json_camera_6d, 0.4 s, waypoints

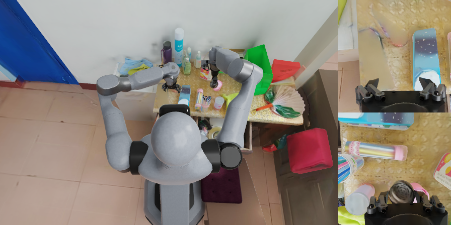R 320 -208 1359, 14 43 89, 5 -90 43, 57. L 21 -143 1326, 5 29 95, 99 14 -9, 89. Camera 1254, -2 -46 -89
{"right": {"position": [0.320, -0.208, 1.359], "rotation": [-0.989, 0.012, 0.147, 0.052, -0.903, 0.427], "gripper": 0.057}, "left": {"position": [0.021, -0.143, 1.326], "rotation": [0.160, -0.946, 0.283, 0.986, 0.139, -0.093], "gripper": 0.089}}

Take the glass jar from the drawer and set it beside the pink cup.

{"right": {"position": [0.298, -0.219, 1.445], "rotation": [-0.989, 0.011, 0.150, 0.053, -0.907, 0.417], "gripper": 0.040}, "left": {"position": [0.021, -0.143, 1.326], "rotation": [0.161, -0.945, 0.284, 0.986, 0.140, -0.093], "gripper": 0.090}}
